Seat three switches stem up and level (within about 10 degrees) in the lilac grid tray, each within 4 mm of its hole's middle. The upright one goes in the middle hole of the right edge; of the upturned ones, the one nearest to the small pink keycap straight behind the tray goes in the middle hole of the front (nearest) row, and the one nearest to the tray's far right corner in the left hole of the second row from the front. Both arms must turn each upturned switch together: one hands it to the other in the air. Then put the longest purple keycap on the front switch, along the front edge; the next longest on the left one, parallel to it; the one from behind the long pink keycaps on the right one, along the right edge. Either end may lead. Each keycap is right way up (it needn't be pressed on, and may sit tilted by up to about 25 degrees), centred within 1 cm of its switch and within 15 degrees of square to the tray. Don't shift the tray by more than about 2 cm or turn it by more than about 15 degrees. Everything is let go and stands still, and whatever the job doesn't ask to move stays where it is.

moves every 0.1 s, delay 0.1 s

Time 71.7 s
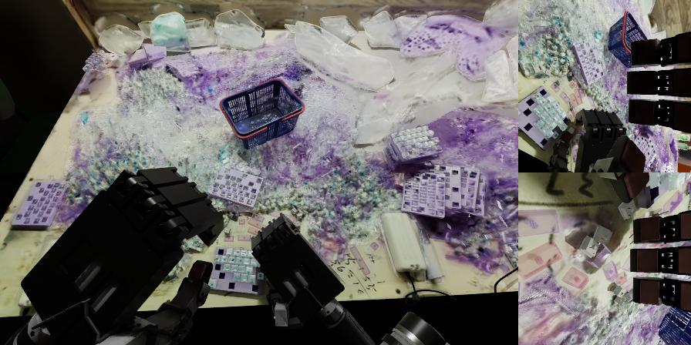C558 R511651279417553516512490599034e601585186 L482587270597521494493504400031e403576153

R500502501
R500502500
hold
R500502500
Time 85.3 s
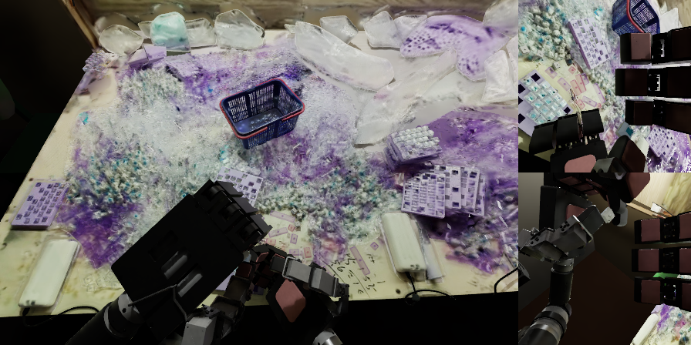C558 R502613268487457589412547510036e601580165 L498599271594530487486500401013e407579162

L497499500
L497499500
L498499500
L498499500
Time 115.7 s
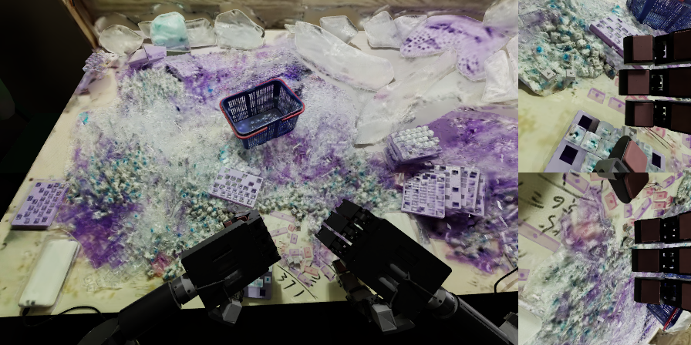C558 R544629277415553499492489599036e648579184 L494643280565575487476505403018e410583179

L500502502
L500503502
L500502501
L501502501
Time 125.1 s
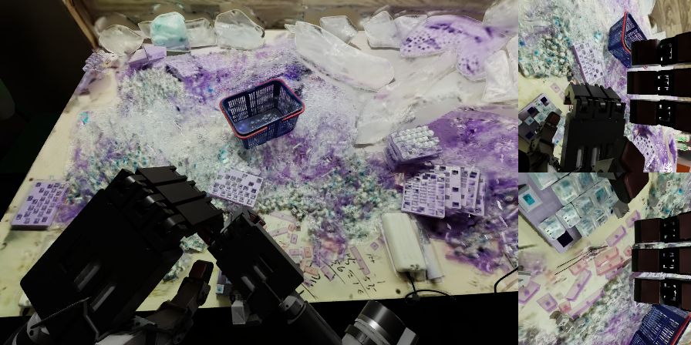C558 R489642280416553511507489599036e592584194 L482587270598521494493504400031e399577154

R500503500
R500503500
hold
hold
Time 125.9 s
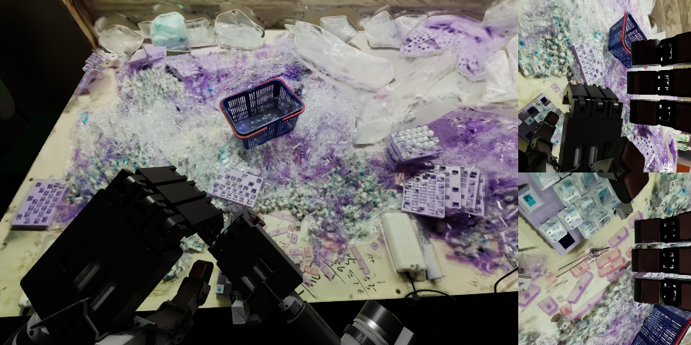C558 R489643280416553511507489599036e591584195 L482587270598521494493504400031e399577154

R500502500
R500502500
R500503500
R499502500
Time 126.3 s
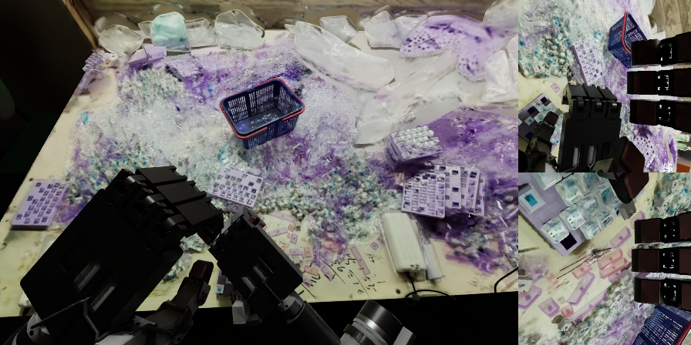C558 R489644280416553511507489599036e591584195 L482587270598521494493504400031e399577154

R499502500
R500502500
hold
hold
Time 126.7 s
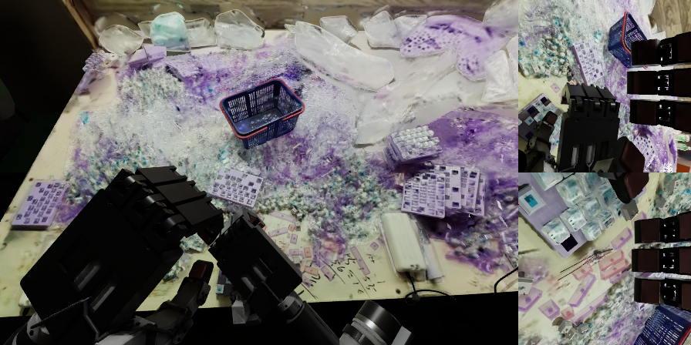C558 R489645280416553511507489599036e590584196 L482587270598521494493504400031e399577154

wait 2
R500501501
hold
R500500501500501500485
R500500501500501500485
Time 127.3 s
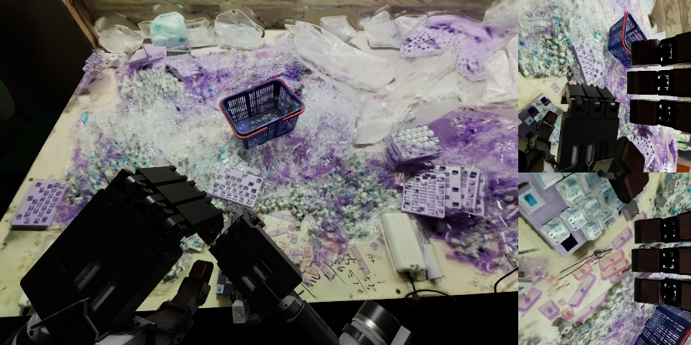C558 R489645281416553512507489599028e590584196 L482587270598521494493504400031e399577154

hold
hold
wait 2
R500498500
R500496500
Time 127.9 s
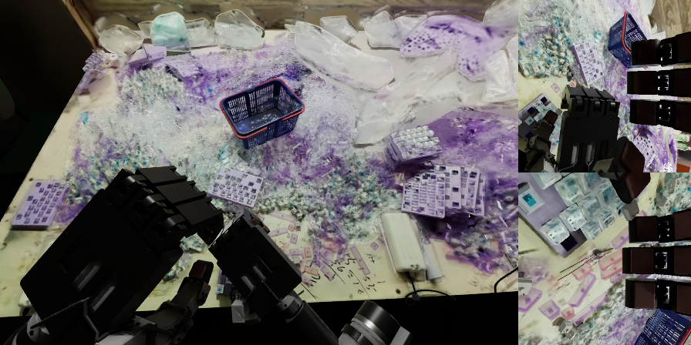C558 R489645281416553512507489599021e590584196 L482587270598521494493504400031e399577154

R500489500
R500482500
R501489499
R501498499
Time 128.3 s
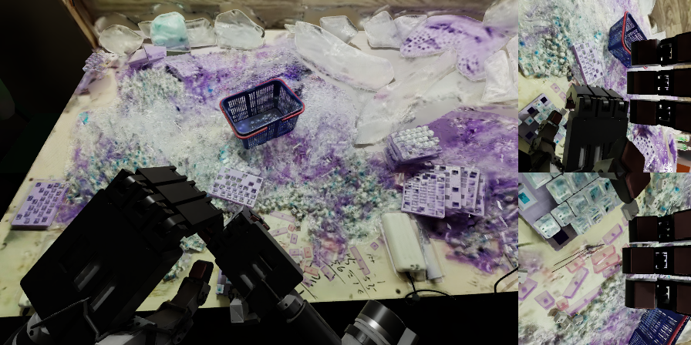C558 R489640281416553512507489599021e592584193 L482587270598521494493504400031e399577154

hold
hold
R499499498496501504500e501500498
R498494493486504513500e503500491
R496487487476507522500e506500483
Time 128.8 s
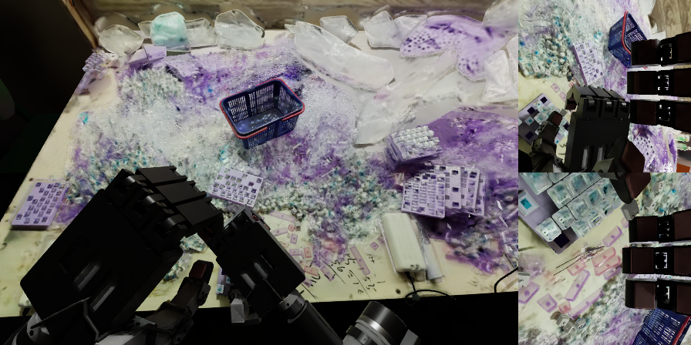C558 R489639280413548510510497599021e593584192 L482587270598521494493504400031e399577154

R493480482470508528500e507499478
R492475479470506531500e507499477
R493474481476505527500e507498480
R496483488485503516500e504499488
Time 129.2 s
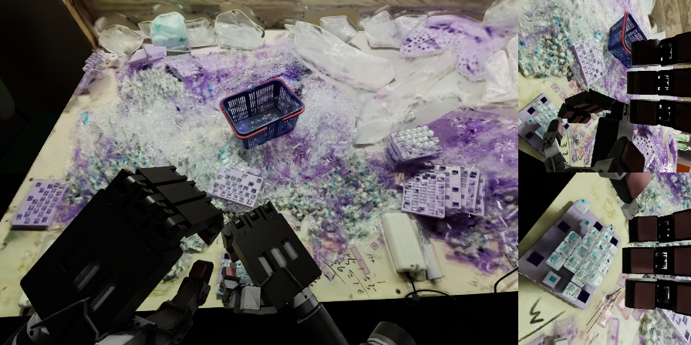C558 R486630272401511506510545589021e596584184 L482587270598521494493504400031e399577154

R498493495494501506500e502499495
hold
hold
hold
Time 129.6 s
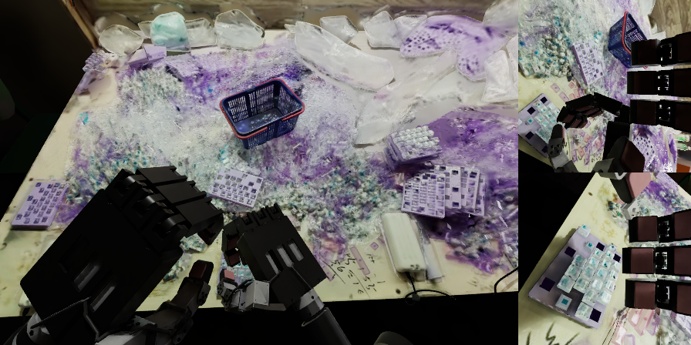C558 R485627270400502507507554584021e597584181 L482587270598521494493504400031e399577154

hold
R499500499499500502500e501500500
R498497495494501508500e502500499
R496493492487502514500e502500495
R495489489481503521500e502499493
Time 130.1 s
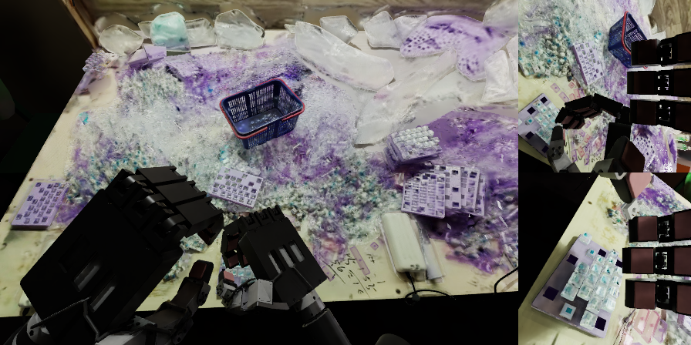C558 R484625268401494508503561579021e598584180 L482587270598521494493504400031e399577154

R496485488477505527500e503499491
R498482489474507531500e503499490
R502479492472508533500e504498489
R507478496471509535500e504498488
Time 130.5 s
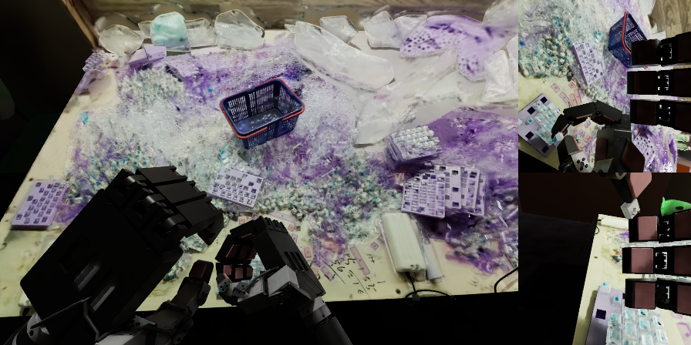C558 R483617264413459526477582552021e599583176 L482587270598521494493504400031e399577154

R512479500470510537500e504498488
R517484504471511536500e504497488
R522489507472512533500e504497488
R523493507474511530500e504497489
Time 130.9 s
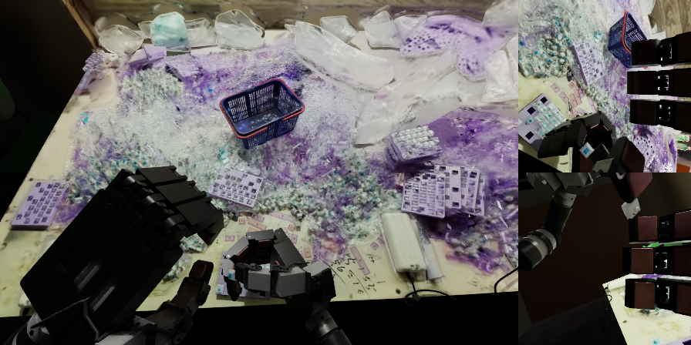C558 R489609265450441563436575520021e601582171 L482587270598521494493504400031e399577154

R523498507477511527500e504498491
R521502506481510522500e503498493
R515503504487507516500e502498495
R509503503493504509500e501499497
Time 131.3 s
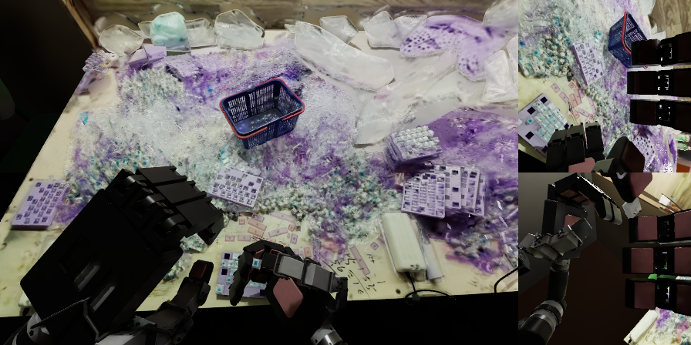C558 R498608268483454587414551510021e602581168 L482587270598521494493504400032e399577154

R504502501497501503500e500500499
hold
hold
hold
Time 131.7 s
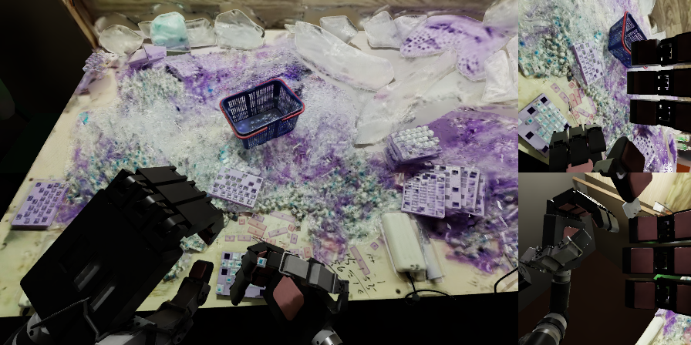C558 R500608268487457589412547509021e602581167 L482587270598521494493504400032e399577154

hold
hold
hold
L505505502e506500502
L518517505501499501500e522499505
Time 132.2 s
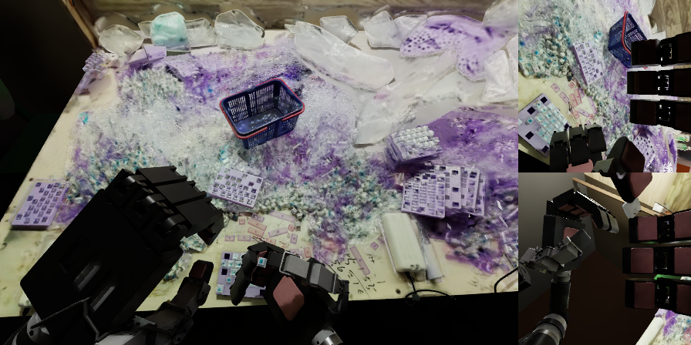C558 R500608269487457589412547510021e602581167 L482587270598521494493504400032e401577155

L534526505e537497508
L545527501e544494510
L545520497499501499500e541492510
L531511496e526494507
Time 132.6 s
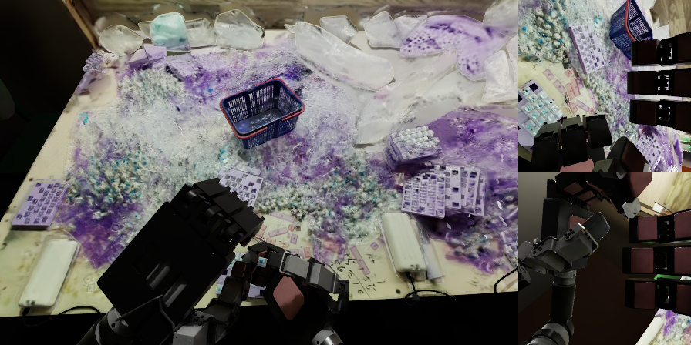C558 R500608269487457589412547510021e602581167 L497598271597522495494505400032e414576158

L512504499e510498503
hold
hold
hold
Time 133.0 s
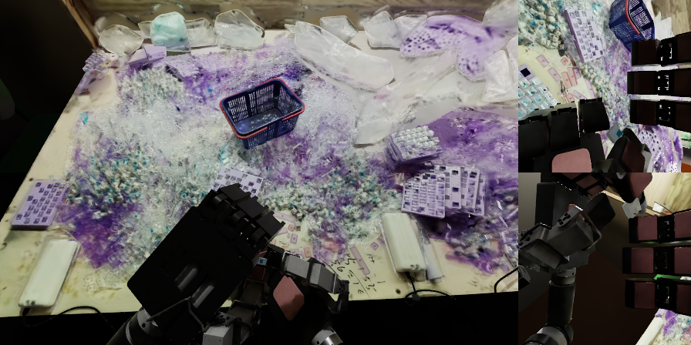C558 R500608269487457589412547510021e602581167 L503600271597522494493504400032e419575160

hold
L501500500500501501500
L501501500499502502500
L501502500499502503500
L501502500500502503500
L501502500500502503500
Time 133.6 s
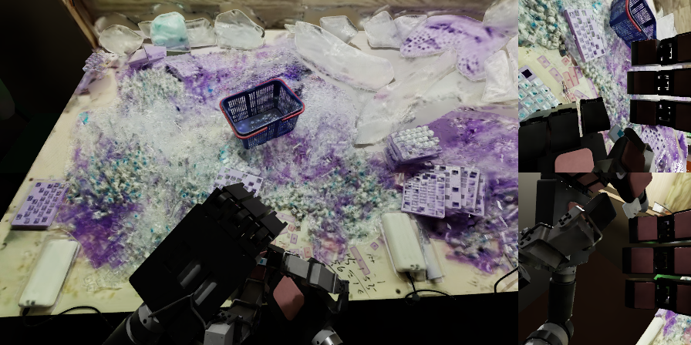C558 R500608269487457589412547510021e602581167 L503601271597524492491503400032e418575160

L501502500499502503500
L501502500499502503500
L501502500499502503500e490506505
L501502500e491505504
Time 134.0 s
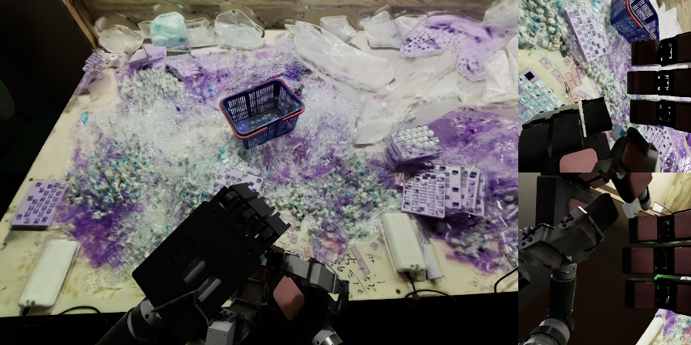C558 R500608269487457589412547510021e602581167 L504602271595528489488501401032e416576161

hold
L501502500
L501503500
L501502499
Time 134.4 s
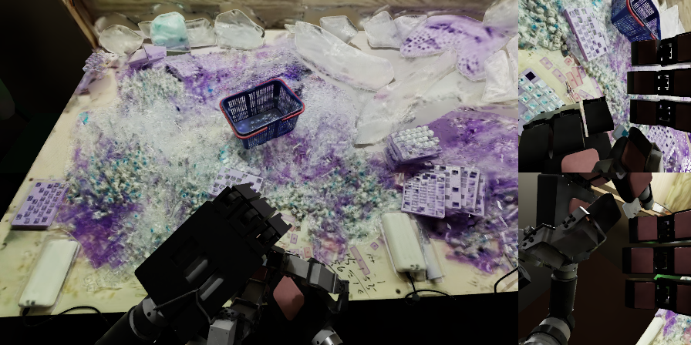C558 R500608269487457589412547510021e602581167 L504602271595529488487500401032e414577162

hold
L500501500
L500502500
L501503500
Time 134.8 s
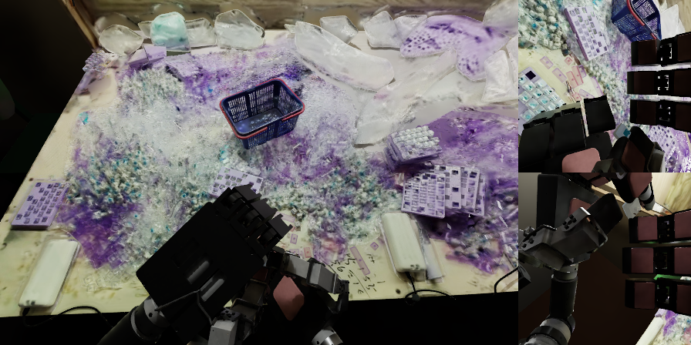C558 R500608269487457589412547510021e602581167 L504603270595529488487500401032e414577163

hold
hold
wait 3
L500500500500500500481
L500500500500500500481
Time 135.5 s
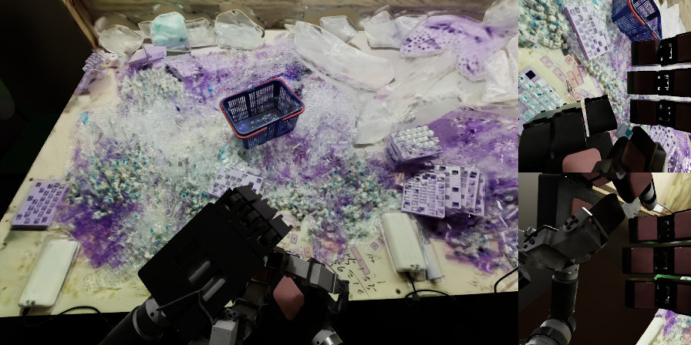C558 R500608269487457589412547510021e602581167 L504603271595529488487500401022e414577163

hold
hold
hold
hold
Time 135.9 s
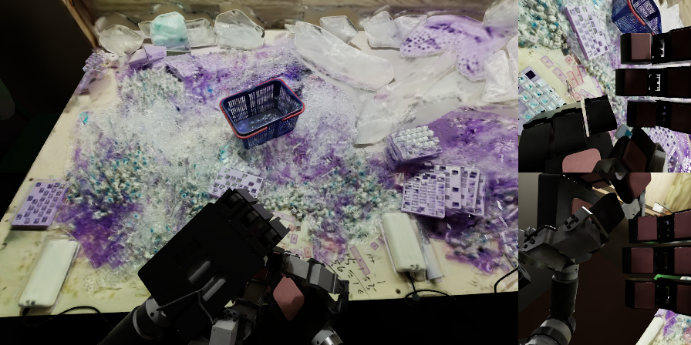C558 R500608269487457589412547510021e602581167 L504603271595529488487500401013e414577163

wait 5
R500500500500500500516
R500500500500500500516
hold
hold
hold
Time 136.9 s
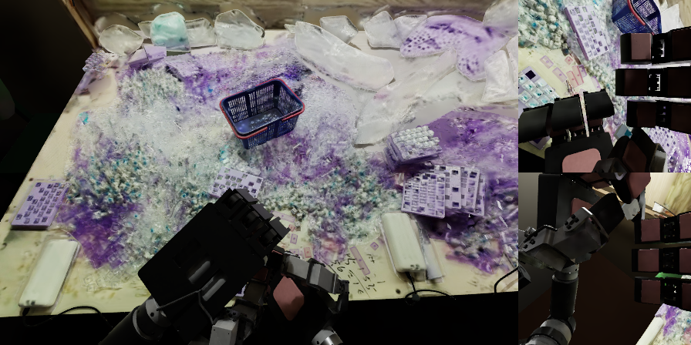C558 R500608269487457589412547510036e602581167 L504603271595529488487500401013e414577163

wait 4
R501500500
R502500500
R502501499
R501503499
R501506499
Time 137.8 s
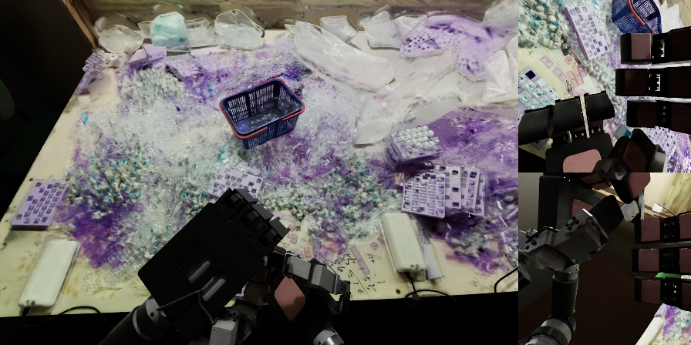C558 R501609268487457589412546510036e603581167 L504603271595529488487500401013e414577163

R502508499
R503509499 L499496500
R503510498 L498492501
R501506499 L498495500
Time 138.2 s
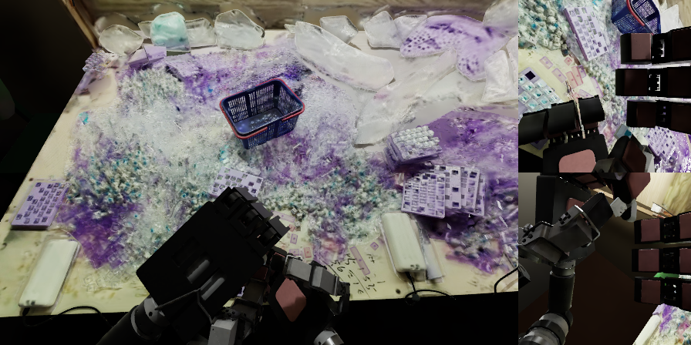C558 R502612268488457589412546510036e605582170 L504602271595529488487500401013e414578163

L495498500
L493498500
L492497500
L492497500
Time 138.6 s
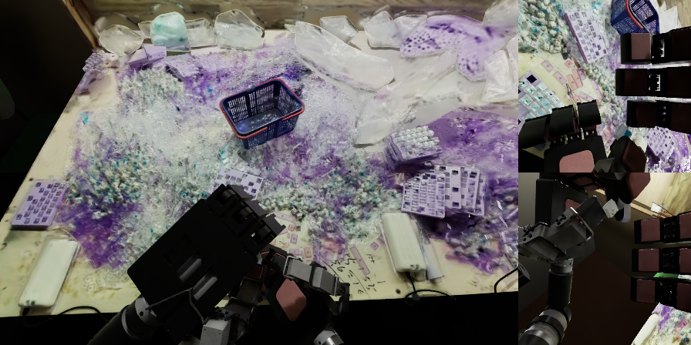C558 R502613268487457589412546510036e606583171 L502601271595529488487500401013e412578162

L493498500
L494498500
L495498500
L496499500
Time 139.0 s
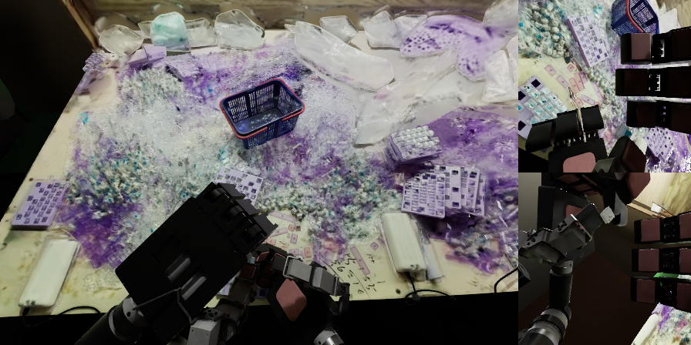C558 R502613268487457589412546510036e606583171 L499599271595529488487500401013e410578161

L496499500
L496499500
L496499500
L496499500
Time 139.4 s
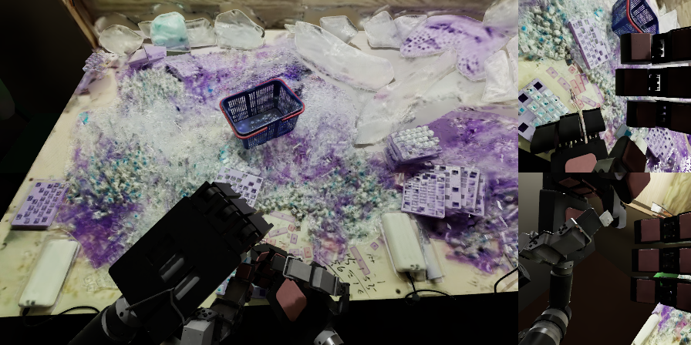C558 R502613268487457589412546510036e606583171 L497599271595529488487500401013e409578161

L497499500
L498499500
L498499500
L497499500
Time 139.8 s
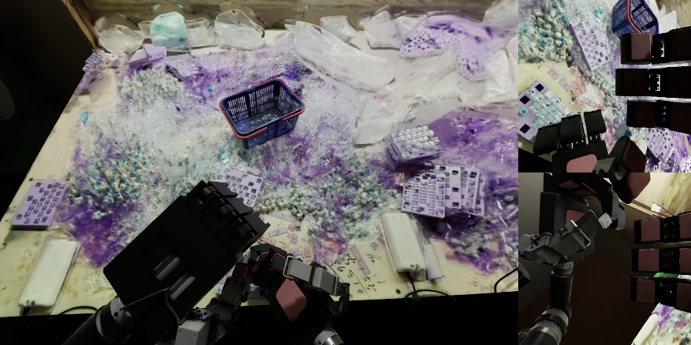C558 R502613268487457589412546510036e606583171 L496598271595529488487500401013e408579161

L497500500
L498500500
L498499500
L498499500
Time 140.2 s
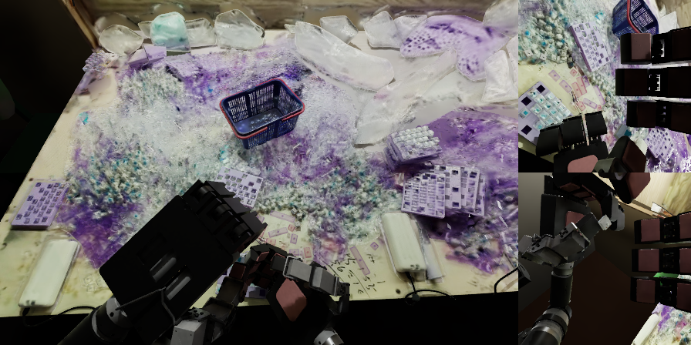C558 R502613268487457589412546510036e606583171 L495598271595529488487500401013e407579161

L498499500
L498499500
L498500500
L498500500
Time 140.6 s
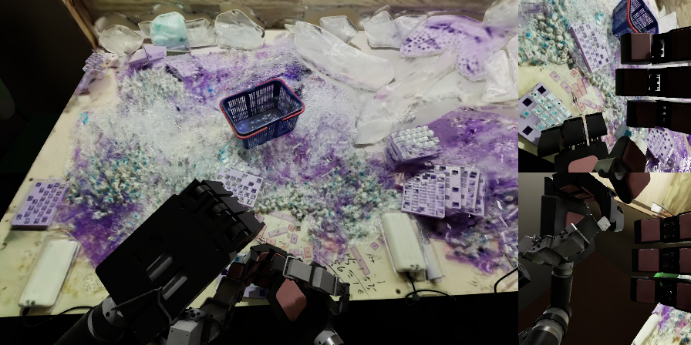C558 R502613268487457589412546510036e606583171 L494598271595529488487500401013e406579160

hold
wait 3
R500500499502499498500e502500501
R500499498507497493500e506502503
R500497496514494486500e513503506
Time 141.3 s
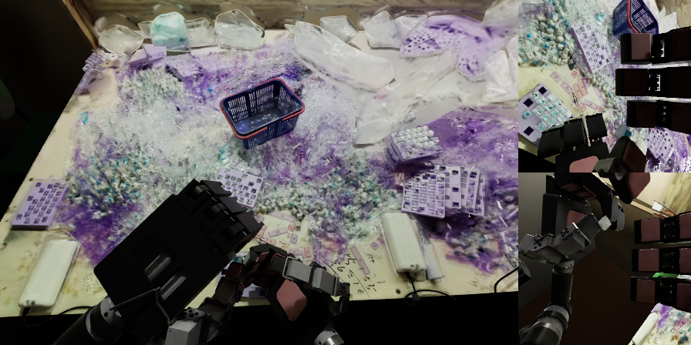C558 R502613268485455588413549510036e607583171 L494598271595529488487500401013e406579160

R500497494520490479500e519503509
R503500493525488474500e524504512
R507504492529488470500e528503514
R511511492533487465500e532502516
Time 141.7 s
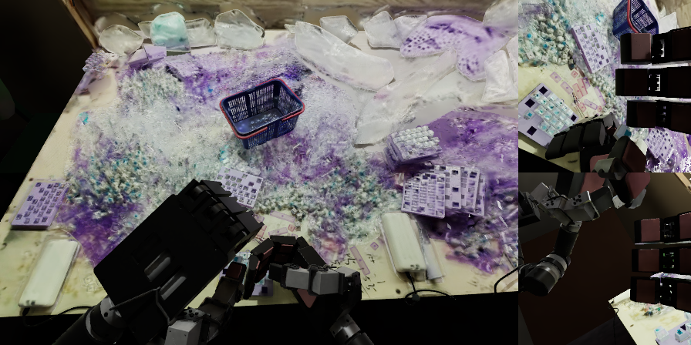C558 R502613264453439563433571519036e616584176 L494598271595529488487500401013e406579160

R516516494536487463500e534501517
R523521498539487461500e535499518
R531524502540488460500e537497518
R537523508540490460500e536495517
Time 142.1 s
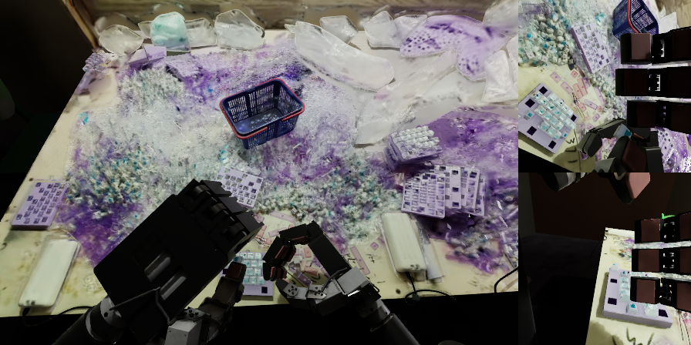C558 R510621262411457514472577557036e630584184 L494598271595529488487500401013e406579160

R541521513540491462500e535493516
R543516518539491465500e533492515
R542511519537492467500e530491513
R540505520534494471500e528490511
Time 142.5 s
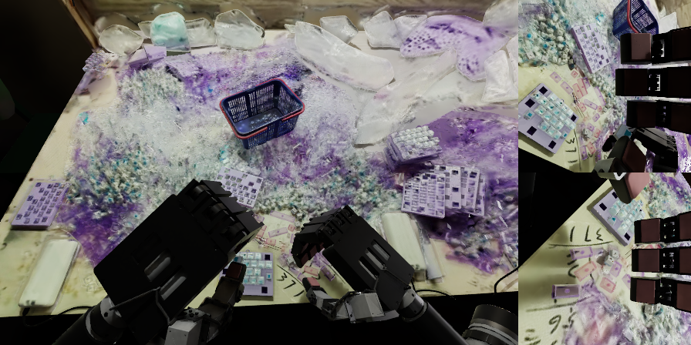C558 R528630269401514490496536593036e645581191 L494598271595529488487500401013e406579160

R535500518529495476500e524491510
R529498515523496481500e519492507
R521497511517497486500e514494505
R511497506509498492500e508496503
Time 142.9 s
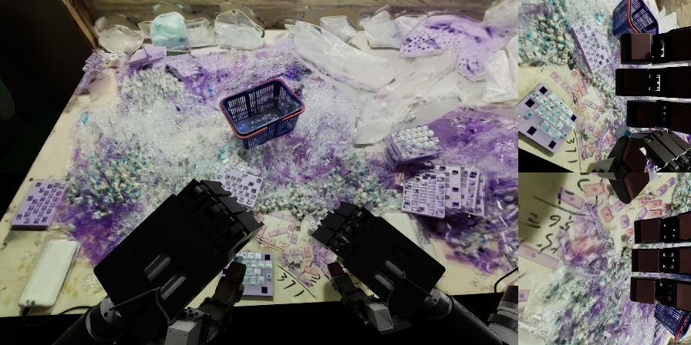C558 R542630276413549497494495600036e654578195 L494598271595529488487500401013e406579160

R503499502503499498500e503499501
hold
hold
hold
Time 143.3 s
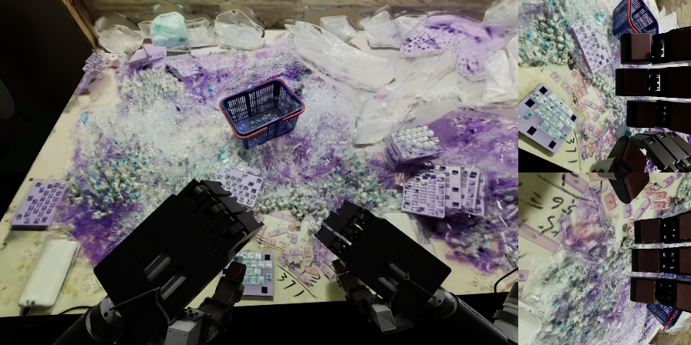C558 R544629277415553499492490599036e655577195 L494598271595529488487500401013e406579160

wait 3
L499504501501499501500e502499500
L498516504502498503500e506498500
L497531505502497505500e511497500
L495542504503495507500e515496500
L495549500503494508500e518495499
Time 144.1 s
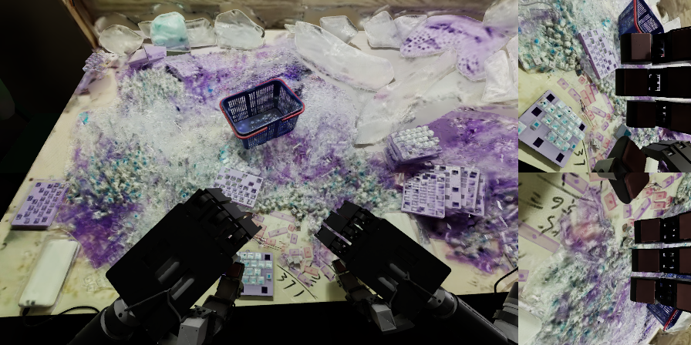C558 R544629277415553499492490599036e655577195 L492608272593536493491504400013e410578161

L496552495503494509500e521493500
L498550490503494508500e522493501
L499545485502495507500e520493501
L501539482501495507500e518493501
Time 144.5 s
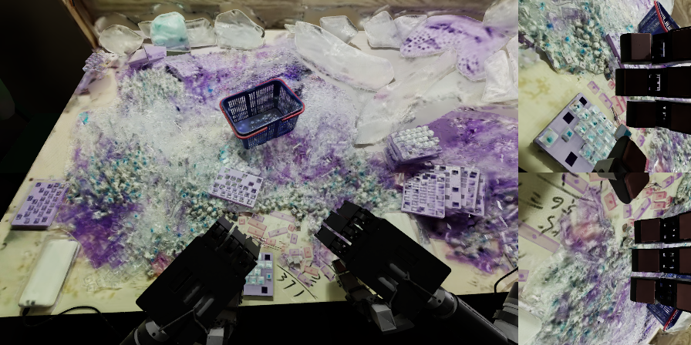C558 R544629277415553499492490599036e655577195 L490630270587549504500509400013e418575161

L502531482501495506500e516493500
L503522483500497503500e512495501
L502512490500498501500e507497501
L501504497e503499501
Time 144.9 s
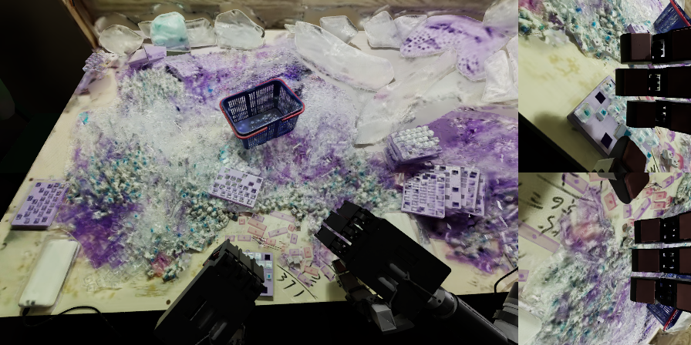C558 R544629277415553499492490599036e655577195 L491642263583555510505510401013e424573161

hold
hold
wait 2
L501501500
L502501501500500499500
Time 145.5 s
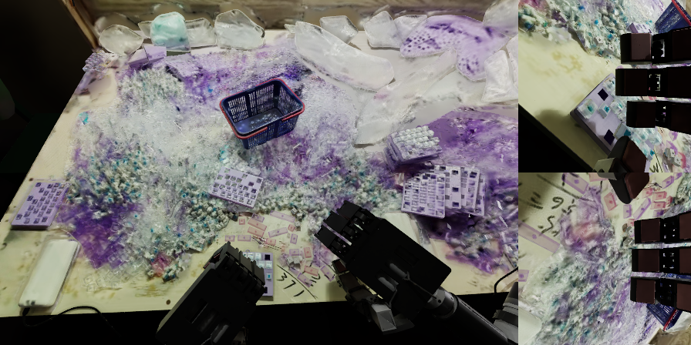C558 R544629277415553499492490599036e655577195 L491642262583555510506510401013e425572161

L502500502500499498500
L502501502500499498500
L502501501499499498500
L501501501
